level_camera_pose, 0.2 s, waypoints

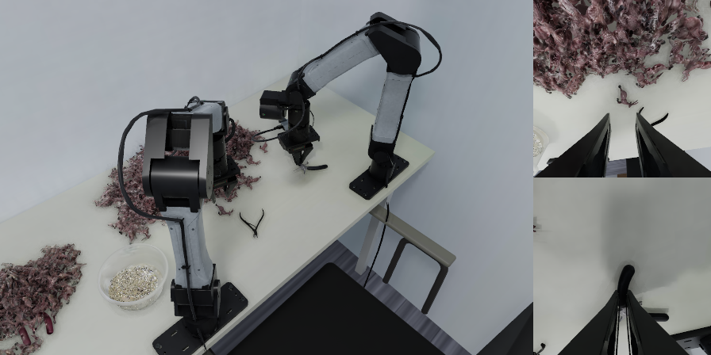R 92 773 817, 5 100 -2, 93 -4 37, 12. L -117 723 635, 1 100 -3, 89 0 46, 34. Camera 787, 0 72 69, 100 0 0
R523693454505600498593496537012 L471681409501600497589500546034

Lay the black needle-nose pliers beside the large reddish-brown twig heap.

R521693455502600499593499538000 L471682409500600499588501547035
